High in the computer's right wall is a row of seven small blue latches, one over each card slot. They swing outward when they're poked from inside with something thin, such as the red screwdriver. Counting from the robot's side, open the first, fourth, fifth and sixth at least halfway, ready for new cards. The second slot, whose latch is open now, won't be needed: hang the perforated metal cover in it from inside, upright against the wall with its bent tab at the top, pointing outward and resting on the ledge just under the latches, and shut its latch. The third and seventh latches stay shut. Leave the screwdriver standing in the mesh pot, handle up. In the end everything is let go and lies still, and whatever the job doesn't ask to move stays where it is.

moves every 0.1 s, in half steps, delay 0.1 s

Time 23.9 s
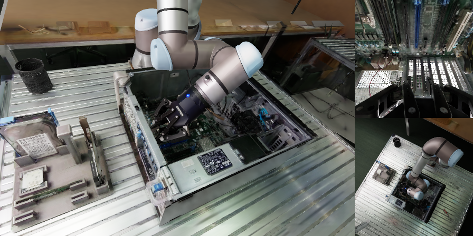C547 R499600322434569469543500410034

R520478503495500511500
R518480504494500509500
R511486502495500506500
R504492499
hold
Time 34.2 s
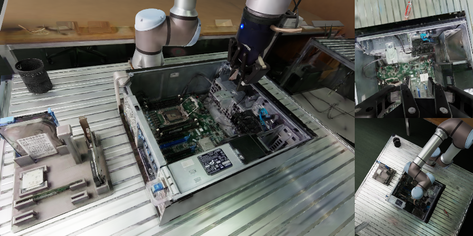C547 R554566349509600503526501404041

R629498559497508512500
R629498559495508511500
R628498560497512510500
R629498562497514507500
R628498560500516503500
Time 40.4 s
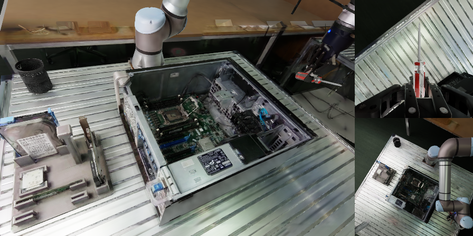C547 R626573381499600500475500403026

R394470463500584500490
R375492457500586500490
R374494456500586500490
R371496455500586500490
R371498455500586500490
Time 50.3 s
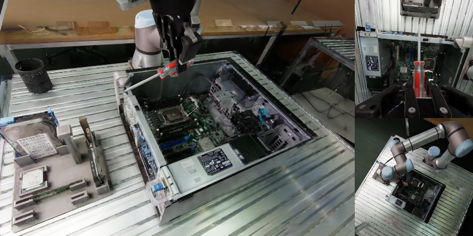C547 R507551338523596514450500586026

R376492558510504483490
R377492559510502483490
R387492555508502484490
R398490547507502485490
R427494533505502489490
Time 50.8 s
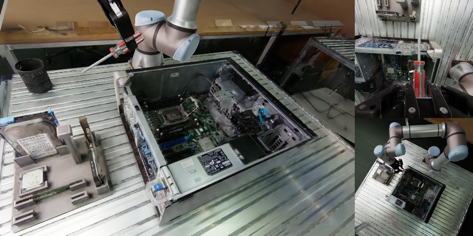C547 R481549351536591520452500588026

R451494521503502493490
R480498510
R491498504
hold
hold
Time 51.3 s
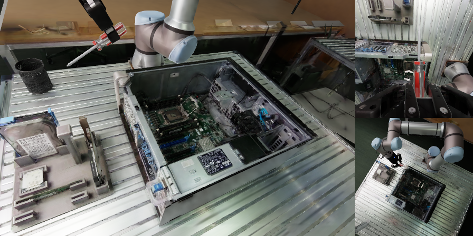C547 R473549354540589521453501588026

R489500505502500499490
R478498511503500498490
R446496524504502492490
R421492535506502488490
R394492548508504484490
R384490555510502483490
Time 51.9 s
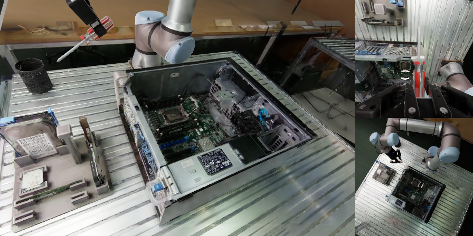C547 R462548359545586523454500589026

R375492559510502483490
R375490559510500483490
R376490558510500483490
R376490558509500481490
R375492559509500481490
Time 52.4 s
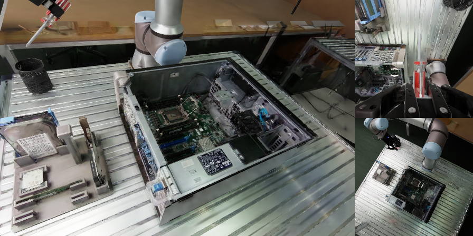C547 R435546372556577529454500589026

R375492559509498481490
R381502557510498483490
R386512553510498483490
R398542550510500483490
R406564544509498481490
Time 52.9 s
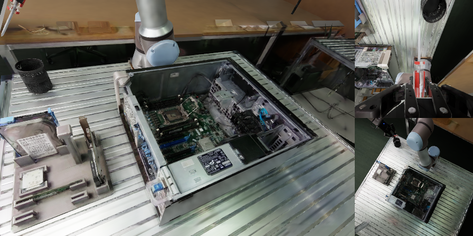C547 R408546385566566535454500589026

R425582537508500484490
R435584530507498485490
R458564521506500491490
R469544512504500492490
R486518505
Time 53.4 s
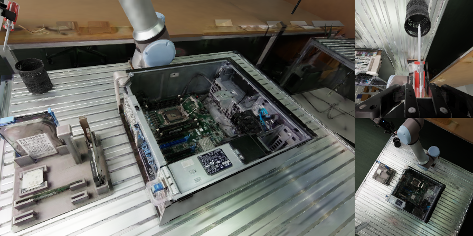C547 R393562392573556539453500588026

R492508503
hold
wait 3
R503506500504500492490
R506510501507500485490
R510526500514498472490
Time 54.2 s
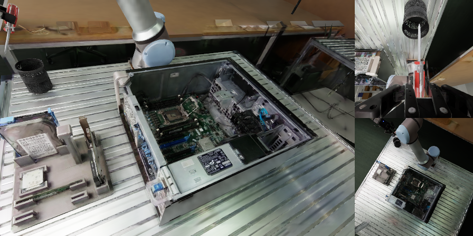C547 R392564393575553540453500588026

R513540501519498464490
R516562501518500467490
R514574502514500475490
R511584502506500488490
R508588501503500493490
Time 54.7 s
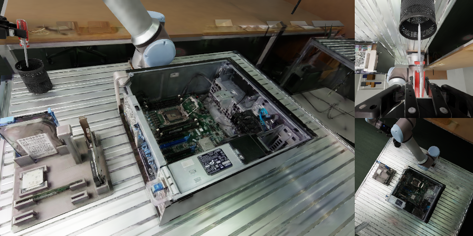C547 R395576393584531545453500588026

R507580503
R507570503
R504552502
R504538502
R503522500
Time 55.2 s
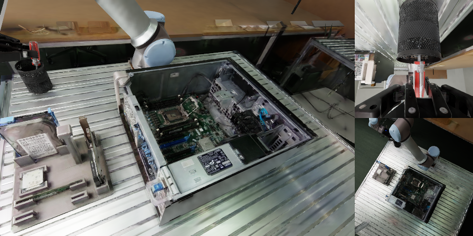C547 R396591394584529545453500588026

R503516500
R502508499
R502504499
hold
hold
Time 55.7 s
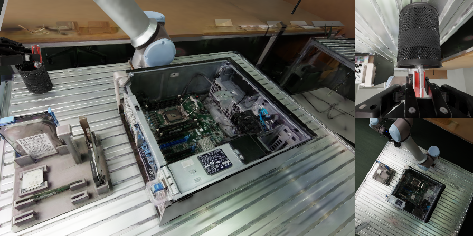C547 R397594394584529545453500588026

R500502500
R500504500
R500506500
R502508499
R501506502
R500500500
R500500500
R500498500
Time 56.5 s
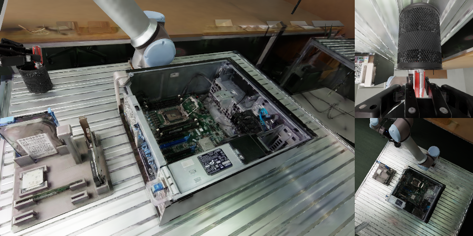C547 R397594394585528545453500588026

hold
R500498500500500500522
R499498498500500500522
R499498498500500500522
R497500500500500500516
hold
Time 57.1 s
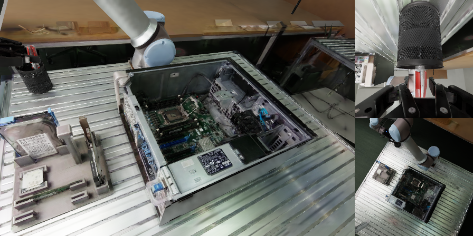C547 R397594394585529545453500588047

hold
hold
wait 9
R496498498
R492496496
R479488488
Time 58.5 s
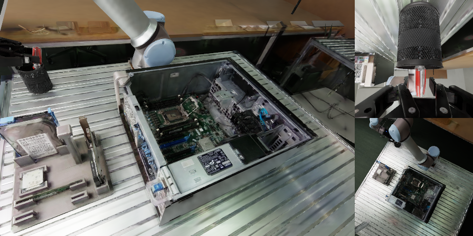C547 R397594394585528545453500588048

R470482482
R461460477500500500540
R460442475500500500540
R461422477500500500539
R465418479500500500526
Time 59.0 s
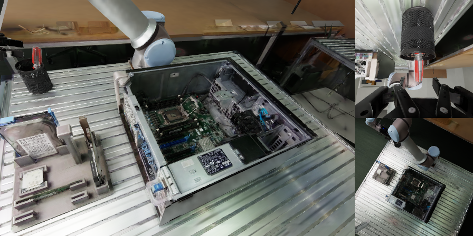C547 R389586390585528545453500588068

R477436485500500500513
R485456489
R495482494
R498492497
hold
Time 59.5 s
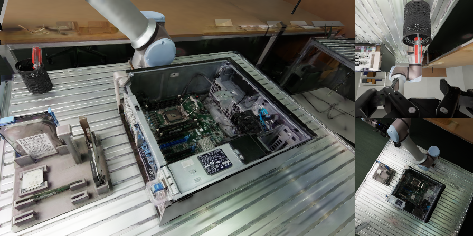C547 R384574388585528545453501588087

hold
hold
hold
hold
hold
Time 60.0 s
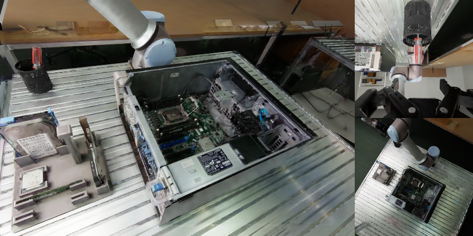C547 R384574388585528545453500588087

hold
hold
hold
hold
hold
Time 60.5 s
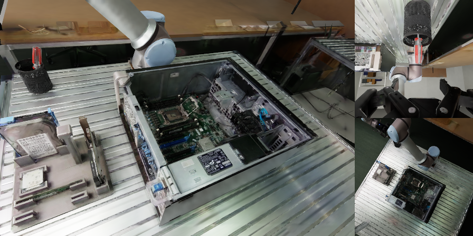C547 R384574388585528545453500588087

hold
hold
hold
hold
hold
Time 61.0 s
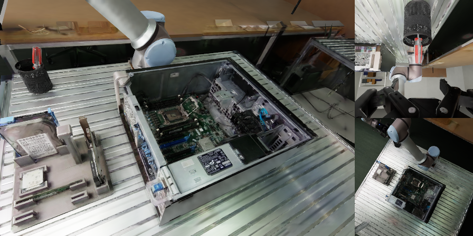C547 R384574388585528545453500588087

done
